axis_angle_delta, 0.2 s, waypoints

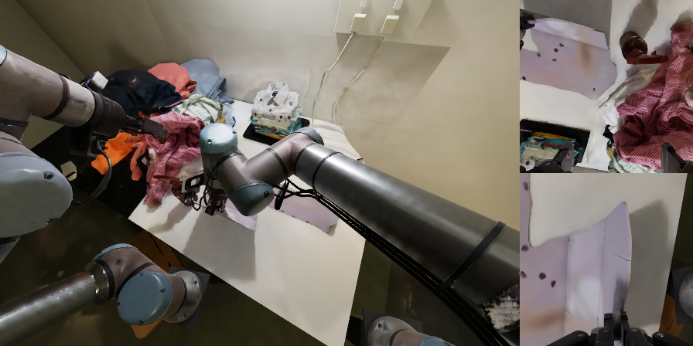R 273 225 201, -14 23 -96, -96 19 19, 9. L 379 396 424, 49 -1 -87, 2 100 0, 88. Camera 84 1 757, 51 18 -84, 19 -98 -10

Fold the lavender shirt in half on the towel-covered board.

right position: 2.1 -0.6 0.5; rotation: 0.04 0.90 -0.44 2.3; gripper: 0.0
